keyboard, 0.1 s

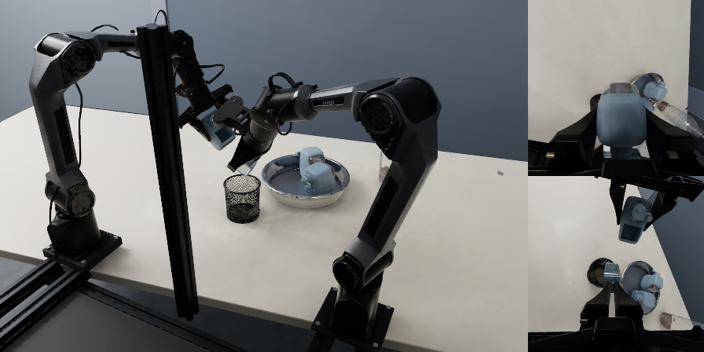R -35 460 885, -23 76 61, 61 -38 70, 3. L -122 458 1021, 35 93 13, 74 -36 57, 60. Camera 649, 0 50 86, 100 0 0

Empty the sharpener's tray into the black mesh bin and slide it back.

R> a1 r6 w1 k3 e9 j7 x3 L> x41
